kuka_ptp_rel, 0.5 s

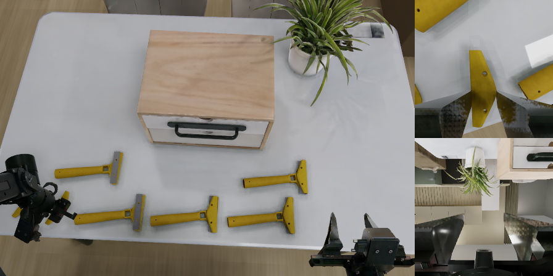R joints -10 21 6 3 -10 -3, 264 -276 325, 97 0 -25, 0 100 1, 59. L joints 23 135 70 -22 1 -133, 338 400 38, 0 0 -100, -42 -91 0, 29. Camera 154 -14 969, 39 1 -92, 1 -100 -1

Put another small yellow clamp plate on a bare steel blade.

R: GRIP(59.8)
L: PTP_REL {A1 -14.10, A2 -9.79, A3 -4.38, A4 -6.26, A5 0.55, A6 25.13}
L: GRIP(18.4)
